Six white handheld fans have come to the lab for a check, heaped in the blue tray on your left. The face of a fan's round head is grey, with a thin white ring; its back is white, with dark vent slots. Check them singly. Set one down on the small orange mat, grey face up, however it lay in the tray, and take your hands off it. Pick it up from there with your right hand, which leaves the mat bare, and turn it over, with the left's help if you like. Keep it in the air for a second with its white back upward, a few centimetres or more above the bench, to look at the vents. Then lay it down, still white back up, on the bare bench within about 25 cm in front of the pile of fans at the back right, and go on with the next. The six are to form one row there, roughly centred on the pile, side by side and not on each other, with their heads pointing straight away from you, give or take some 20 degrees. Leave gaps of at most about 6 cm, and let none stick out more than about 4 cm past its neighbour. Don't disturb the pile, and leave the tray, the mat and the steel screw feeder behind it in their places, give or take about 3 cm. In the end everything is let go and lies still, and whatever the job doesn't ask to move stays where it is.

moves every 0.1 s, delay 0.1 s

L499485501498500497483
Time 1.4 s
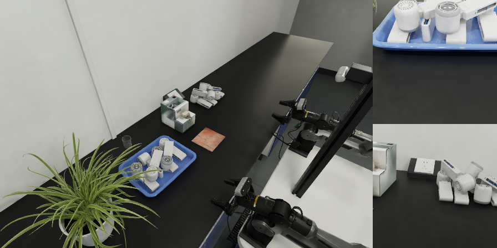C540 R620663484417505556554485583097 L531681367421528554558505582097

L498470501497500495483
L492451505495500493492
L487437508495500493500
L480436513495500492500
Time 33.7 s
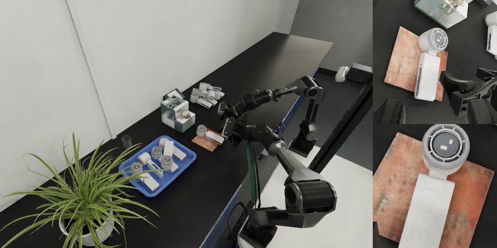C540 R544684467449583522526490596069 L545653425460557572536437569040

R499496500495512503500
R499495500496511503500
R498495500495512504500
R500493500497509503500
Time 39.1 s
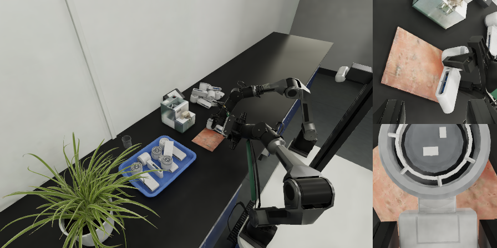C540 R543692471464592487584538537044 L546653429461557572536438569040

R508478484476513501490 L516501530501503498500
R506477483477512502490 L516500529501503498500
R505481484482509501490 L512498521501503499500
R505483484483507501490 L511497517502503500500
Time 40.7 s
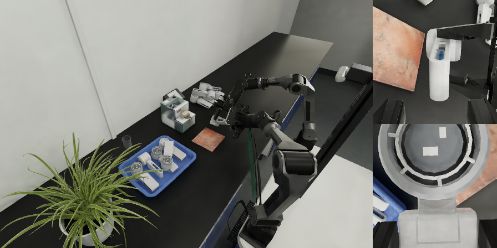C540 R544679468454582465587549499044 L554658447467561572536438569040

R503493486492500500490 L504491501503501500500
R503493486492500500490 L504491500503502500500
R502494488493500500490 L503493500
R501496491495500500490 L502493500
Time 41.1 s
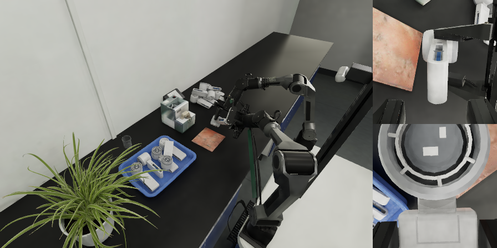C540 R545678465454580461587549497044 L555657447467560573537437568040

R500498495 L501496499
R500500498 L501498499
hold
hold
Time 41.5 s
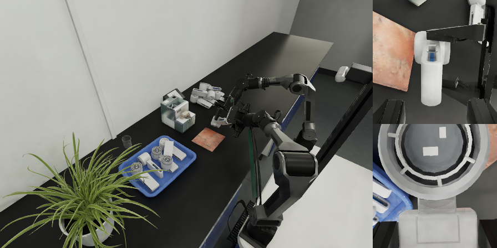C540 R545677464454579460587549495044 L555656447468559574537436567040

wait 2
L498506507
L495512514498501499500
L491519523
L488520527
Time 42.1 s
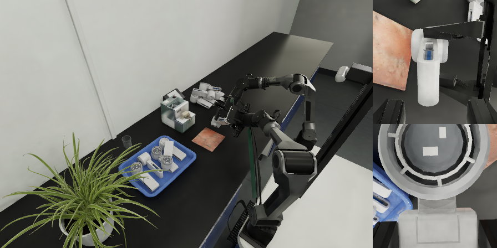C540 R545677464454579460587549495044 L555658450469560574538437567040

L489515521
L490511518
L491508517
L491507516
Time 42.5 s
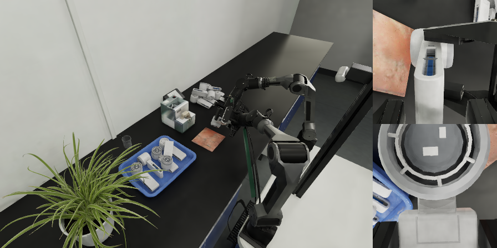C540 R545677464454579460587549495044 L553664457470561573538438568040

L492505512
L492503510
L492502509
L492502509502499500500
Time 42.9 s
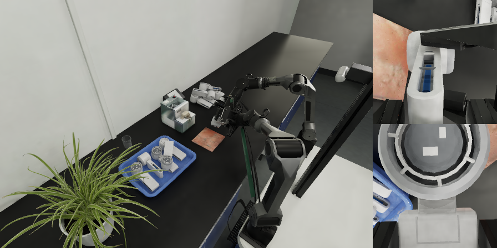C540 R545677464454579460587549495044 L552667460470561573539438568040

L493501507
L494498504502499500460
L494496502501499499460
L495494502502499499476
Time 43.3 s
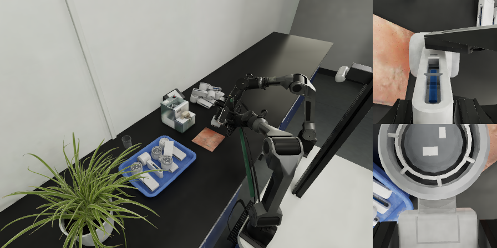C540 R545677465453579460587549495044 L551669461470562573539438568020

R500500498 L496492503502499500481
R500500498 L496493503502499500481
L497493502502499500481
R500500498501499500540 L497496501
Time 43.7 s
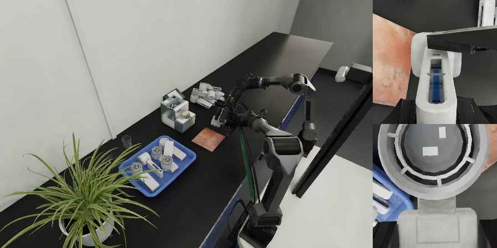C540 R545677465453579460587549494044 L551669461471562573539438568020

R500500498501499500540 L497499499501499500490
R500500499500499500533 L497500499
R500500501500500500513 L500501499495511513490
R500500503 L501501499489522527490
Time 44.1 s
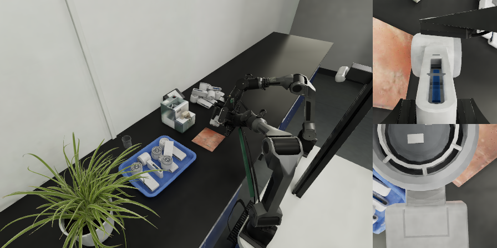C540 R545677463454579459587549496083 L550669461470561573541439568020

R500500503 L502501498483534542490
R500500503 L502501499481539549490
R500500503 L502501499479542553490
R500500502 L502501499479543554490
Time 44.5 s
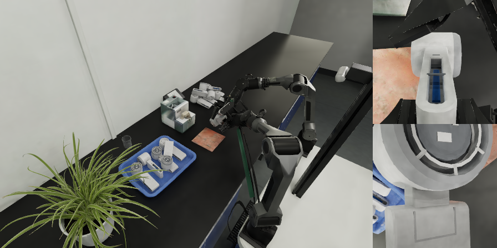C540 R545677464454579459587549496083 L549669461471561574590491543020

L503501498478544556490
L503501498478544556490
L503502498478544556490
L503502498478544556490
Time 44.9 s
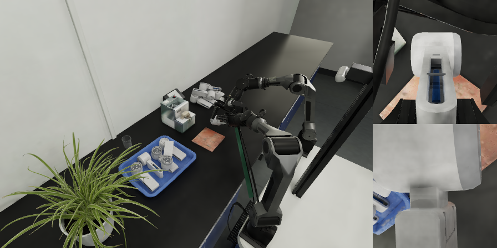C540 R545677464454579459587549495083 L548669460471561574589546497020

L503502498478544555490
L504503498478544555490
L504503498478544555490
L504503497478543554490
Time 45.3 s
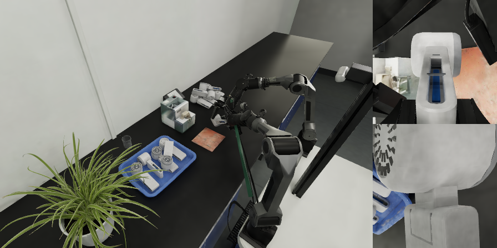C540 R545677464454579459587549495083 L547669460472562574533578447020

L505504497480540551490
L505504497481538547490
L505505497487525530490
L505504497493513515490
